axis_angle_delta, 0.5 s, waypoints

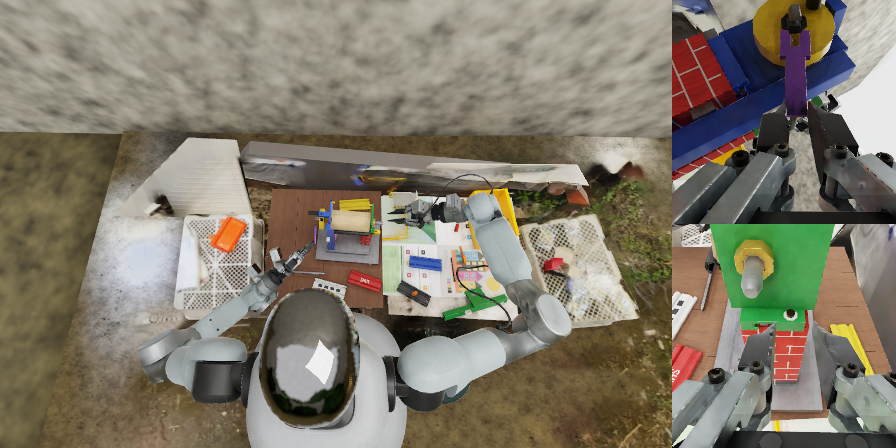R 475 -205 236, 7 86 -50, 100 -7 2, 23. L 384 60 199, 59 -73 36, -50 3 87, 13. Camera 63 -34 1337, 33 1 -94, 3 -100 0

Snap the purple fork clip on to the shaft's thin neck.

right position: 0.0 -0.1 -0.1; rotation: 0.95 -0.11 0.30 0.2; gripper: 2.4
left position: 0.6 -0.3 0.4; rotation: -0.47 -0.61 0.64 0.3; gripper: 0.0
